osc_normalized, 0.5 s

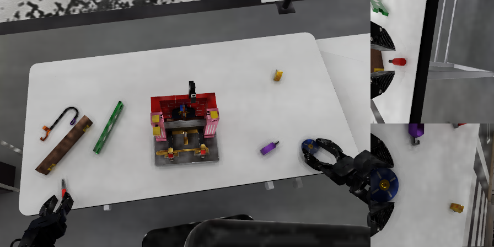R 309 -435 18, 82 31 -49, 37 -93 2, 55. L 294 442 39, 71 2 -71, -10 99 -7, 33. Camera 141 58 925, 35 -7 -93, -19 -98 0

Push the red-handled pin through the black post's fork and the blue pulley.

[0.000, 0.000, 0.000, 0.000, 0.000, 0.000, 0.72, 0.039, 0.000, -0.074, 0.000, 0.000, 0.000, 0.34]
